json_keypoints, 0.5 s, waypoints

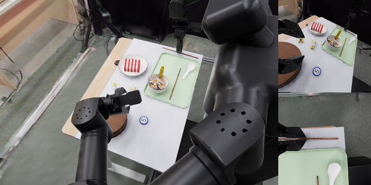R 225 -570 13, -13 1 -99, 6 100 0, 5. L 359 3 172, 6 -66 -75, -48 64 -60, 58. Camera 128 427 909, 21 -54 -82, -93 -36 0
{"right": {"points": [241.2, -571.5, 132.4, 224.6, -582.8, 13.5, 226.1, -558.0, 13.5]}, "left": {"points": [351.9, 81.9, 262.5, 340.0, 28.3, 148.8, 377.9, -22.0, 195.5]}}

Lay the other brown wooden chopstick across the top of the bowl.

{"right": {"points": [274.3, -507.0, 189.4, 259.5, -518.5, 70.4, 256.8, -498.7, 70.5]}, "left": {"points": [351.8, 81.1, 262.7, 339.9, 28.3, 148.6, 377.2, -22.6, 195.2]}}
